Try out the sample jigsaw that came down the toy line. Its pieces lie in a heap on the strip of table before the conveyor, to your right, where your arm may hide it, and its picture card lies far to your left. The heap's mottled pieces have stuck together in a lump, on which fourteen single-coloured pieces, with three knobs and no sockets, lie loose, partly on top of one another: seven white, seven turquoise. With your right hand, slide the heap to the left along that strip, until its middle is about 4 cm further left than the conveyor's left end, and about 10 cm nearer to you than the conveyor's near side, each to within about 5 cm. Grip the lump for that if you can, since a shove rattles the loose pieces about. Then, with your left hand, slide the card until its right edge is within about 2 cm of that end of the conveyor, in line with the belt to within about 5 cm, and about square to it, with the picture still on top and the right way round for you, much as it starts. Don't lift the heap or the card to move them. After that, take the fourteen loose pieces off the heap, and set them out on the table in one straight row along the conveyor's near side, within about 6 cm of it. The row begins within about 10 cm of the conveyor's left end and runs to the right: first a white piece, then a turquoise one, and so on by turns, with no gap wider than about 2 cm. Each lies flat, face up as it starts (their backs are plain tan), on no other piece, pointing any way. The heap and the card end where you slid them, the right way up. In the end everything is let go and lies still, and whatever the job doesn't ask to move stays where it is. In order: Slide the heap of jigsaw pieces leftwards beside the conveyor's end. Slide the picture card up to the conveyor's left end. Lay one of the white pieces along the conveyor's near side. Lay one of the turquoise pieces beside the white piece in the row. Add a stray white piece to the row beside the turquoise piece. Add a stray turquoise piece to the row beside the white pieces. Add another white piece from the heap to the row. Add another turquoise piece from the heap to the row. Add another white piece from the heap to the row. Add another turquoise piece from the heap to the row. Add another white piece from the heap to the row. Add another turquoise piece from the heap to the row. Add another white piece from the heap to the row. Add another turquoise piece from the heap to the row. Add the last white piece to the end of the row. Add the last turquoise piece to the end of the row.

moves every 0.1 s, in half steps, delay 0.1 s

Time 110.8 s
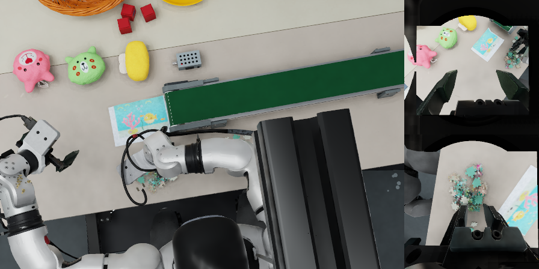C581 R475801281497600494446504584029e520747278 L426770292541576551578500437076e429736227

R499498506
R497498503
R498496502
R498496502
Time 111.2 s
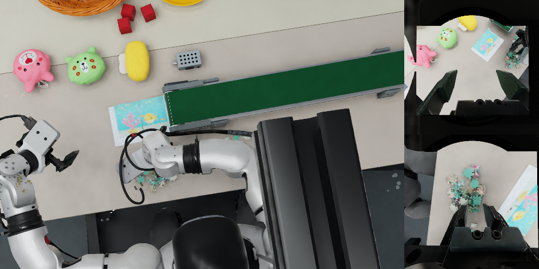C581 R474801282497600494448503585029e519747278 L426770292541576551578500437076e429736227

hold
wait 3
R498504502502498500495
R498508502502498502495
R498514502500498500495
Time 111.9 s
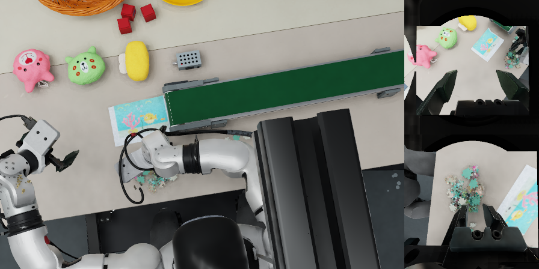C581 R474801282496600495448502585026e519747277 L426770292541576551578500437076e429736227

R500518500
R502518502
R502516502
R502510502
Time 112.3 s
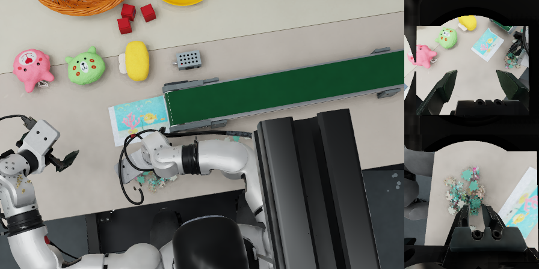C581 R473803282496600494447503585022e518748277 L426770292541576551578500437076e429736227

R502506502
R503506503
R503506503
R503504503
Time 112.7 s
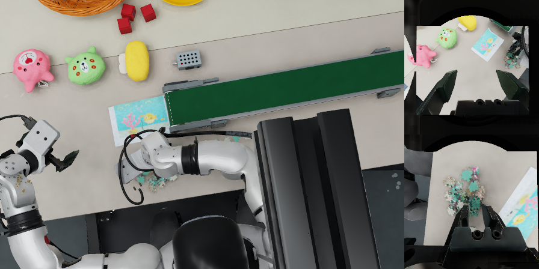C581 R473804282496600494447503585022e518748277 L426770292541576551578500437076e429736227

R502502502
hold
hold
hold
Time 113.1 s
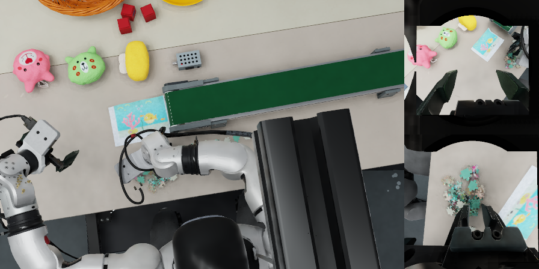C581 R474804282496600495447503585022e518749277 L426770292541576551578500437076e429736227

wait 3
R500500498500500500495
R500500498500500500495
R500500500500500500494
R500500500500500500494
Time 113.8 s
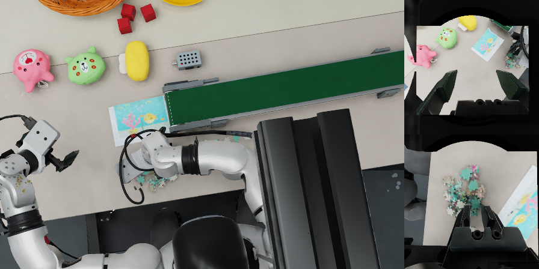C581 R474804282496600494447503585018e518749277 L426770292541576551578500437076e429736227

R500500500500500500494
R500500500502500502494
R500500500502500502495
hold
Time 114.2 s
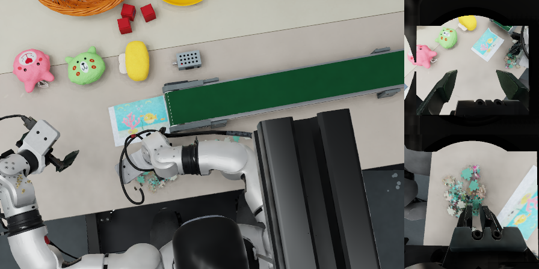C581 R474804282496600494447503585011e518749277 L426770292541576551578500437076e429736227

R500496502
R500490502
R500490502
R500492500
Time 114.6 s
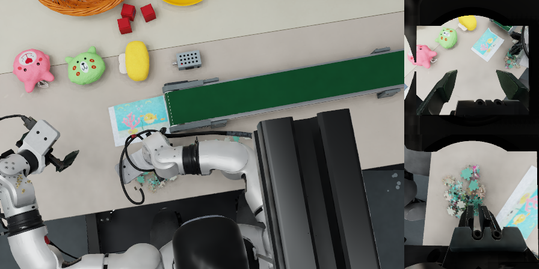C581 R474804282495600495447502585009e518749277 L426770292541576551578500437076e429736227

R500496498
R500496498
R500496498
R500496498
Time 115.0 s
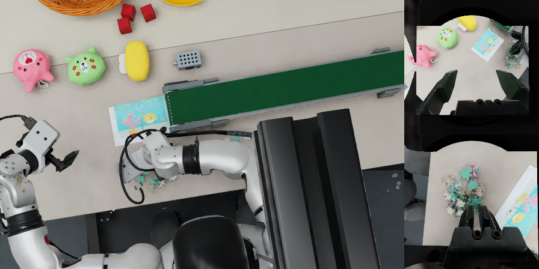C581 R474804283495600495447501585008e518748277 L426770292541576551578500437076e429736227

R500496498
hold
hold
hold
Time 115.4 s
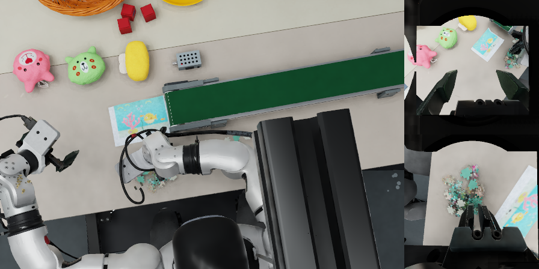C581 R474803282495600495447501585008e519748277 L426770292541576551578500437076e429736227

hold
R500492500500500500520
R502484500500500500520
R500486500500500500511
R500494498
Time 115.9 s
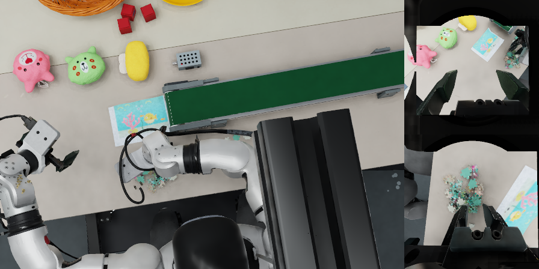C581 R474802283495600496447501585027e519747278 L426770292541576551578500437076e429736227

hold
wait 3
R497504503494498499500
R494510507490494498500
R496516509492496498500
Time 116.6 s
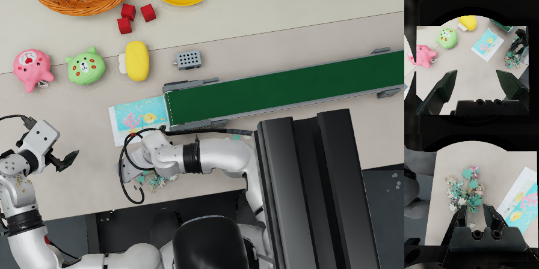C581 R473801282495600493446503584028e519747278 L426770292541576551578500437076e429736227

R499518506
R502516500
R502516500
R502512502
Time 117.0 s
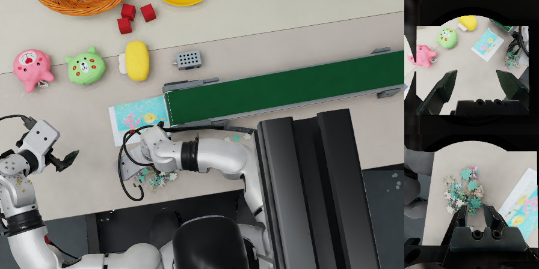C581 R473803283496599490445506583028e518748277 L426770292541576551578500437076e429736227

R502508502
R502504502
R502504502
R502504502
R502504502
R502504502
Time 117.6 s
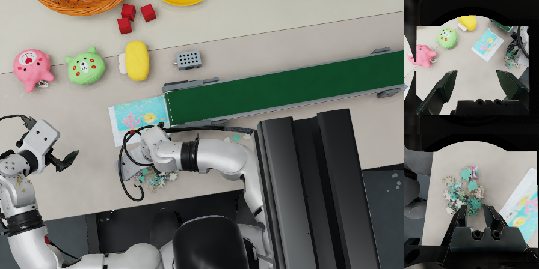C581 R473804283496599490445506583028e518748277 L426770292541576551578500437076e429736227

hold
hold
R500500500500500500495
R500500500500500500495
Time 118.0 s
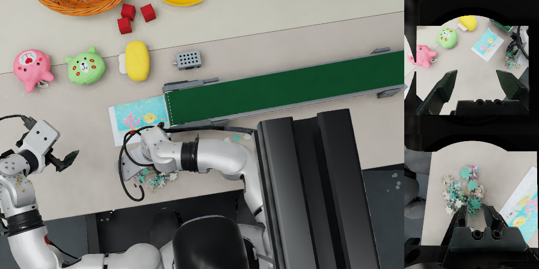C581 R473805283496599490445506583027e518748276 L426770292541576551578500437076e429736227

R500500500500500500494
R500500500500500500494
R500500500500500500494
R500500500500500500494
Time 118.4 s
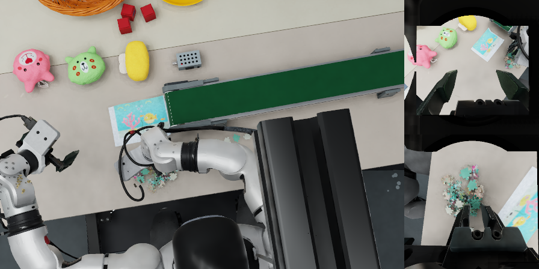C581 R473805283496599490445506583019e518748276 L426770292541576551578500437076e429736227

R500500500500500500494
R500500500500500500494
R500500502500500500495
R499500504500500500507
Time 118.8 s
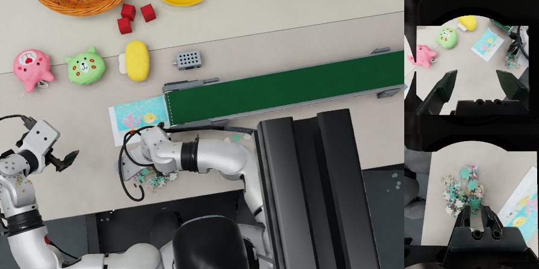C581 R473805283496599490445506583017e517748276 L426770292541576551578500437076e429736227

R499500504
R499500504
R499494504
R499490504
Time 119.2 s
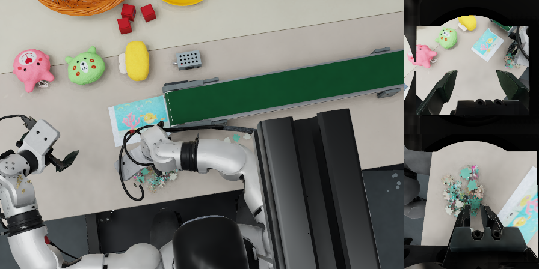C581 R473805283497599489445507583017e517748276 L426770292541576551578500437076e429736227

R500490502
R502492502
R500494502
R500496502
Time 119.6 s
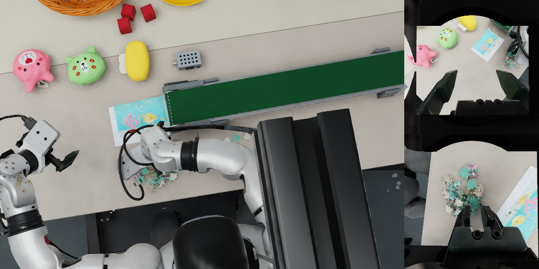C581 R473804283497599490445506583017e517748277 L426770292541576551578500437076e429736227

R498496502
R498496502
R498496502
hold
hold
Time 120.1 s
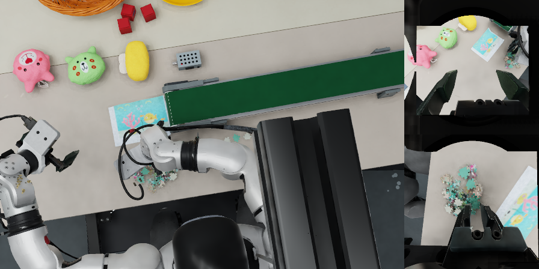C581 R473804284496600491445506583017e518748277 L426770292541576551578500437076e429736227

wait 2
R504488501
R508478502
R534478506502500500500
R557486509502498498500
R591494515
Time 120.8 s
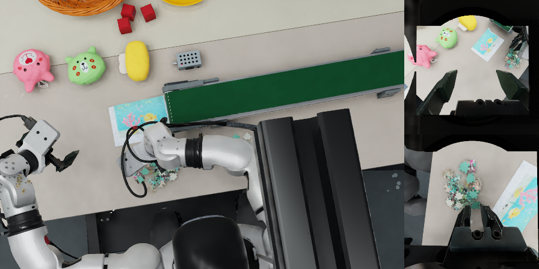C581 R477800286496600492446504584017e522746279 L426770292541576551578500437076e429736227

R608502514502496498500
R619504517
R616502514502494498500
R615502516502492498500
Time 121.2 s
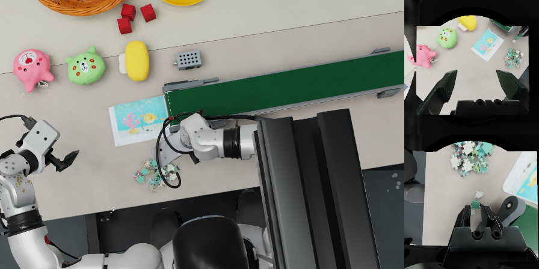C581 R497800292498600494448504585017e541744284 L426770292541576551578500437076e429736227

R615502518502492498500
R616502522502492498500
R616502522502492498500
R600514519502492498500
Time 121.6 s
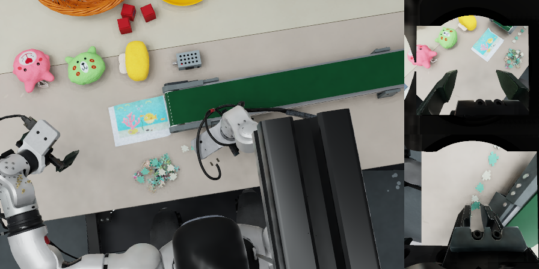C581 R520799297499600497448502585017e560741281 L426770292541576551578500437076e429736227

R585524515502492498500
R557530513502494498500
R541530511
R521524507
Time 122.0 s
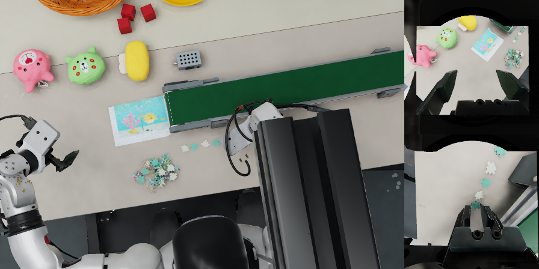C581 R534803300500600498445502584017e569739275 L426770292541576551578500437076e429736227

R516518504
R508512502
R506508499
R504506499
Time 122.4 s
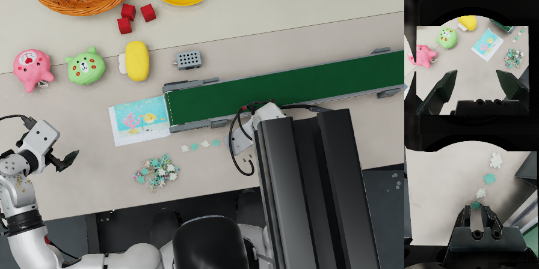C581 R535805300500600498445501583017e570740275 L426770292541576551578500437076e429736227

R504506499
R504504499
R504504499
R502504498500500500514
R502502498502500500512
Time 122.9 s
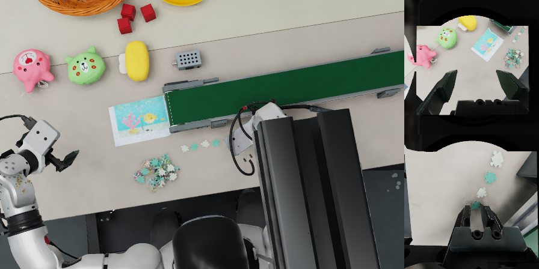C581 R536806300500600498445502583019e570741275 L426770292541576551578500437076e429736227

R500500500502500500506
hold
hold
hold
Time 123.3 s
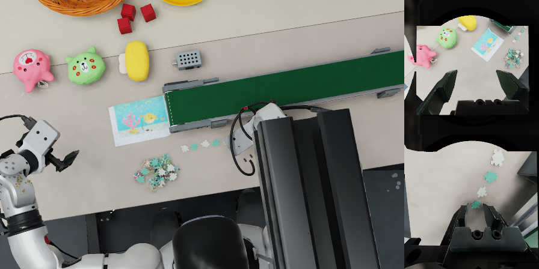C581 R536806301500600499445501584029e570741275 L426770292541576551578500437076e429736227

R497488497
R495478497
R467468484504494501500
R441464470505490503500
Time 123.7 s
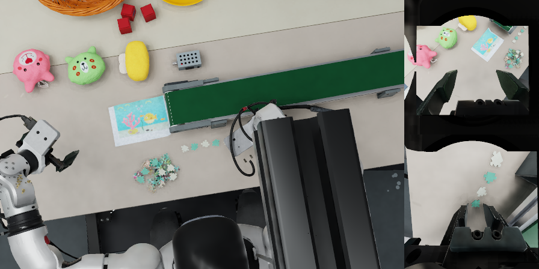C581 R535804300501600500444500583029e569740275 L426770292541576551578500437076e429736227

R405476450505488503500
R385490437505488503500
R376498431507490504500
R383496436509494504500
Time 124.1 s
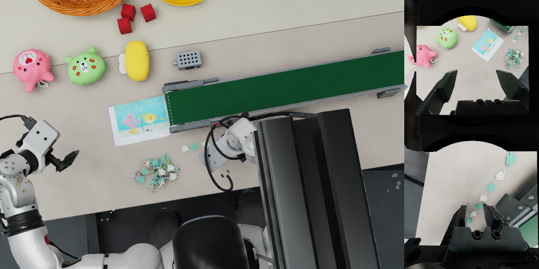C581 R518801291498600503437496577029e560741280 L426770292541576551578500437076e429736227

R385496439510494502500
R386496441508494502500
R399496450508494502500
R412498462510496502500
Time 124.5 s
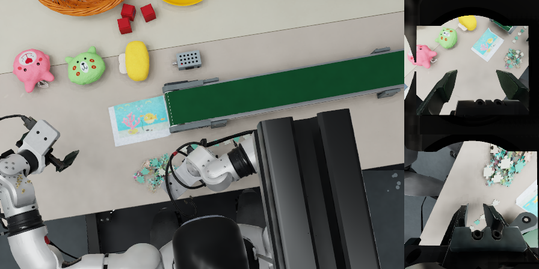C581 R496800278495600507430492571029e539746283 L426770292541576551578500437076e429736227

R438504476508496502500
R455508483508496502500
R480506499506500501500
R489502502
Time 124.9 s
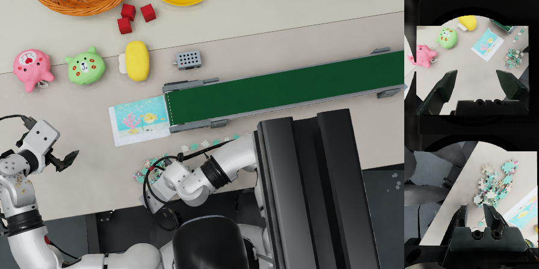C581 R485801272495599510428489569029e527748281 L426770292541576551578500437076e429736227

R495500505
R497500503
R498498502
R496498501
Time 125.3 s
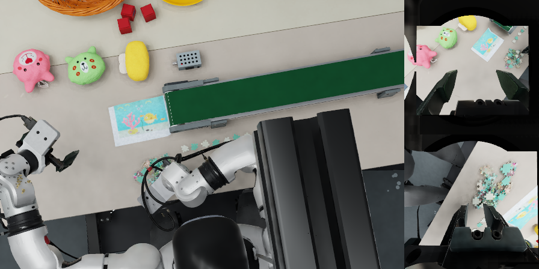C581 R484801273495599511429488569029e526749280 L426770292541576551578500437076e429736227

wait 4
R498510502
R497518503
R498520502
R500514502
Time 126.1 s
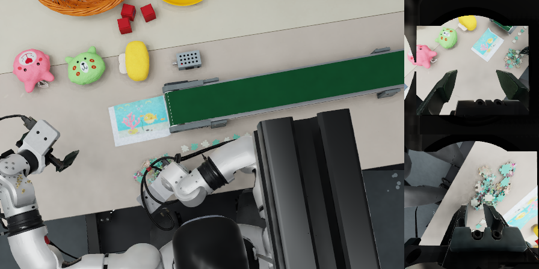C581 R484803273494599512428487569029e525749280 L426770292541576551578500437076e429736227

R500508500
R502506500
R502504498
R500502498
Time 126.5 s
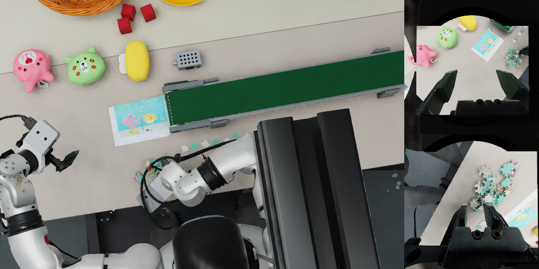C581 R483804273494599512428487569029e525750280 L426770292541576551578500437076e429736227

R502502498
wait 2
R502502498500502500495
R502500498500502500495
R500500498500500500494
R498500500500498502494
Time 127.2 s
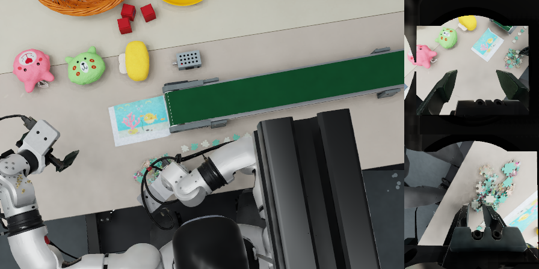C581 R484804273494599512429488569024e526751280 L426770292541576551578500437076e429736227

R498500500500500500494
R498500500500500500494
R500500500500500500494
R502500502500500500494
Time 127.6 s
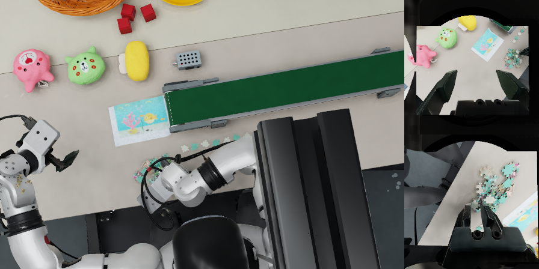C581 R484804273494599512428487569016e526751280 L426770292541576551578500437076e429736227

R500494502500500500495
R500488500500500500495
R500490500500500500507
R500494498
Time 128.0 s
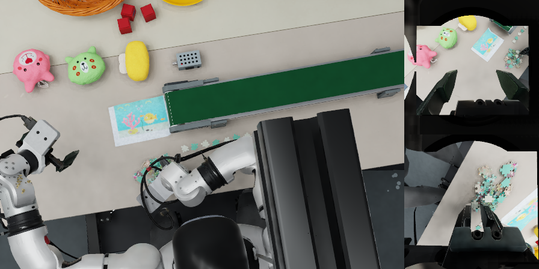C581 R483803273493599512428487568016e525750280 L426770292541576551578500437076e429736227

hold
hold
R504488501
R508476502
R532480513496500499500
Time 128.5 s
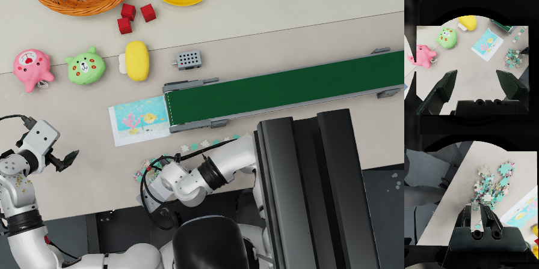C581 R484802274493599513428486569016e527749281 L426770292541576551578500437076e429736227

R554490523495500497500
R584496536493498496500
R601500535491494496500
R614502540489494495500
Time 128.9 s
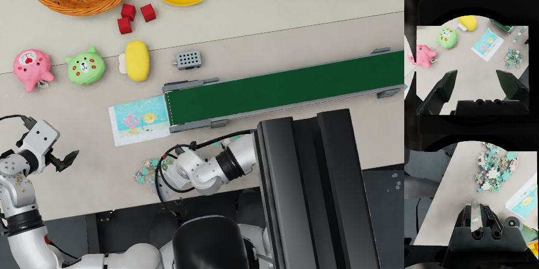C581 R495799281495599512430488571016e538745283 L426770292541576551578500437076e429736227

R609504535488492497500
R608504539490492498500
R608504541490490498500
R609504545490492498500
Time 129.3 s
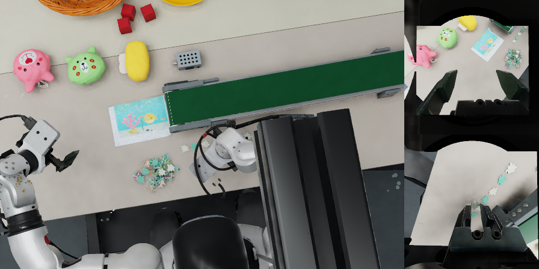C581 R516799290497600507430493572016e560740280 L426770292541576551578500437076e429736227

R612504550490494498500
R597514543491494496500
R586522538493494496500
R560528526495496497500
